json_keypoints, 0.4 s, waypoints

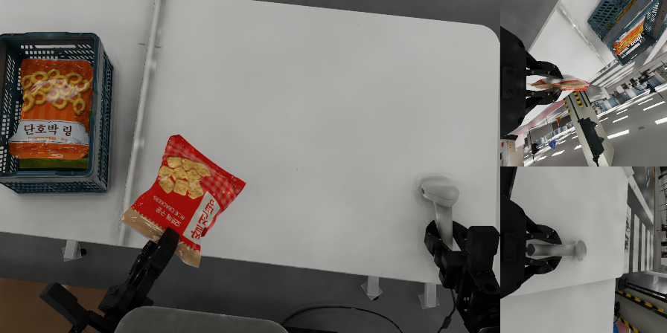R 378 -414 30, 66 5 -75, 8 -100 0, 34. L 293 122 210, 88 -34 -32, 8 -57 82, 25. Camera 154 -35 1293, 25 2 -97, 8 -100 0
{"right": {"points": [297.9, -420.0, 119.8, 375.6, -386.9, 30.3, 379.7, -440.7, 30.3]}, "left": {"points": [187.2, 162.8, 248.6, 295.3, 109.7, 228.3, 291.5, 135.1, 191.5]}}

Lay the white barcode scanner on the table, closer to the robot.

{"right": {"points": [297.8, -419.6, 119.5, 373.8, -365.9, 30.0, 381.2, -460.9, 30.0]}, "left": {"points": [178.2, 140.2, 184.8, 280.8, 94.6, 141.1, 273.3, 99.5, 123.2]}}
